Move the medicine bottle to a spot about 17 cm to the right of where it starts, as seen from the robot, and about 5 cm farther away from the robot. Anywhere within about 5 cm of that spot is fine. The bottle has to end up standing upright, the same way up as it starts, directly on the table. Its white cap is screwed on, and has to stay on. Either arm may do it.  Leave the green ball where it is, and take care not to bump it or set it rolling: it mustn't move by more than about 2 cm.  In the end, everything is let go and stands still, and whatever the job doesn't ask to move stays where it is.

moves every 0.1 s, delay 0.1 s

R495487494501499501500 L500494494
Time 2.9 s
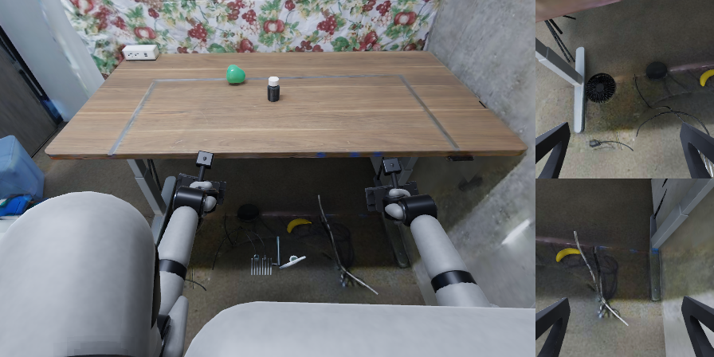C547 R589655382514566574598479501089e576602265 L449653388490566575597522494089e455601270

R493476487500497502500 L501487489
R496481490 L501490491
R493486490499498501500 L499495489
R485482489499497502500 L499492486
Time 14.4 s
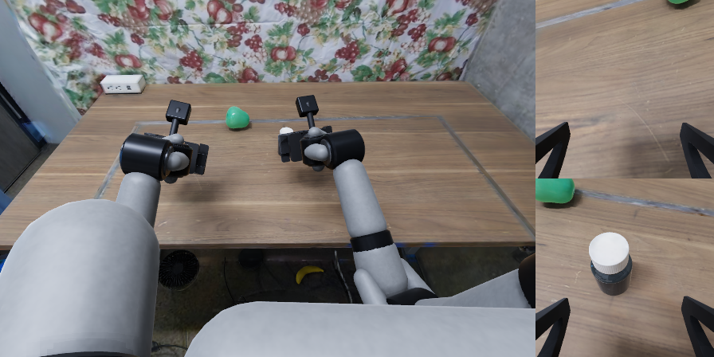C547 R518612391478558578596501526089e550599277 L447606373490565575597522493089e445599264

R488509518502502500500e483493508
R488514523502502500500e481491511
R488512516
R492509512
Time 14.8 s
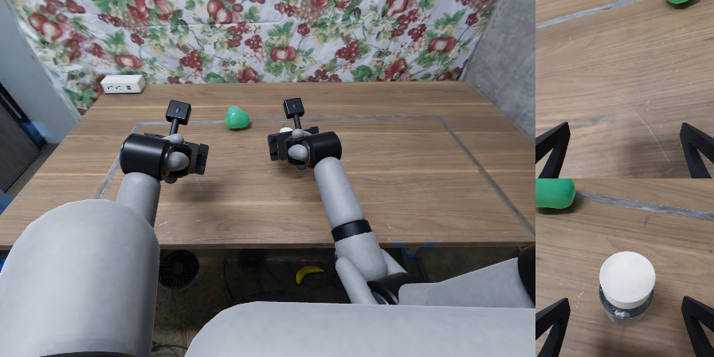C547 R512619398479558579597500525089e544596281 L447606373490565575597522493089e445599264

R494508516
R494509515
R496508510
R498502506501500500495
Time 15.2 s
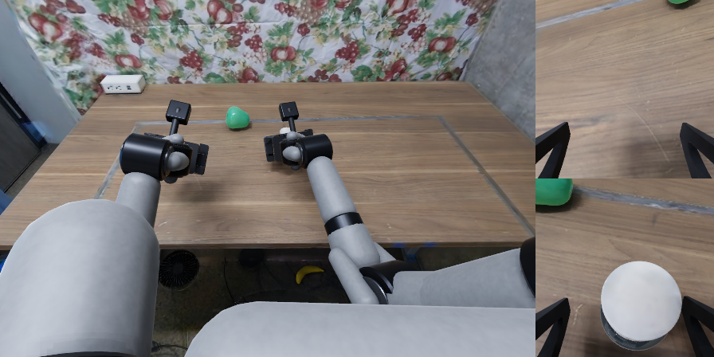C547 R510623403479558579597500525089e542593284 L447606373490565575597522493089e445599264

R498497504502500501495
R499495503502500501490
R499497502501500500490
R500498501500500500490
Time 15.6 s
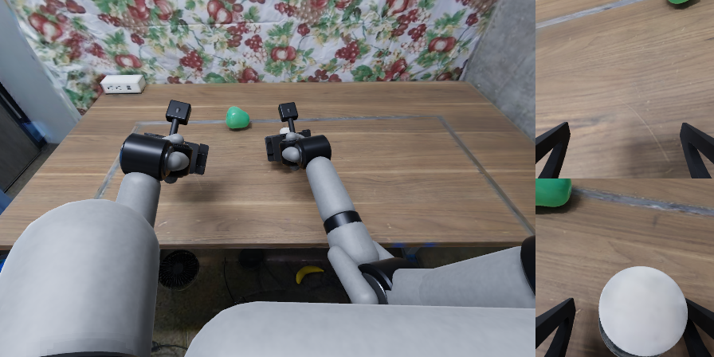C547 R510623404479557580597500525078e542593285 L447606373490565575597522493089e445599264

R500498501500500500490
R500498501501500500490
R500498501500500500490
R500500500500500500490
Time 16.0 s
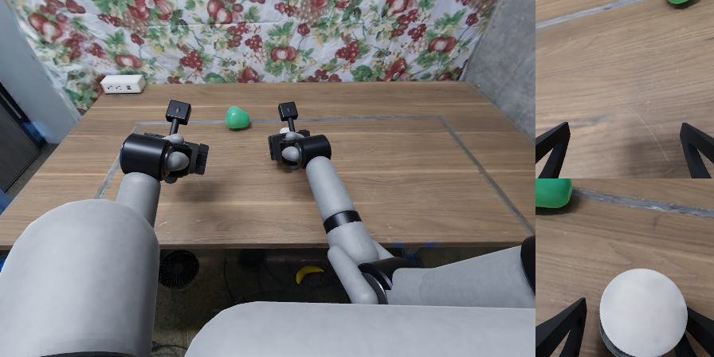C547 R510623404479557580597500525061e542593285 L447606373490565575597522493089e445599264

R500499501500500500490
R500500500500500500490
R500500500500500500490
R500500500500500500490
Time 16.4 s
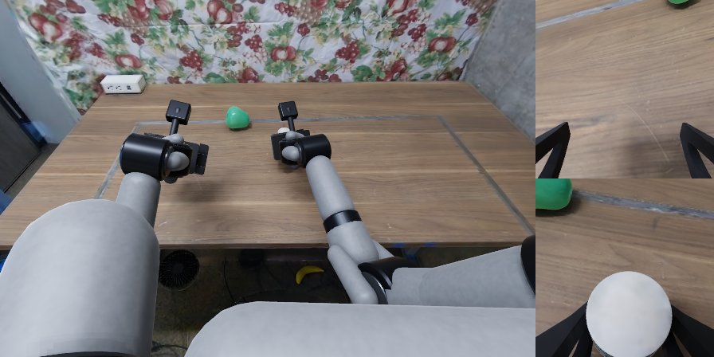C547 R510623404479557580597500525046e542592285 L447606373490565575597522493089e445599264

R500501500500500500490
R500501500500500500495
R500501500500500500495
R500495500500500500495
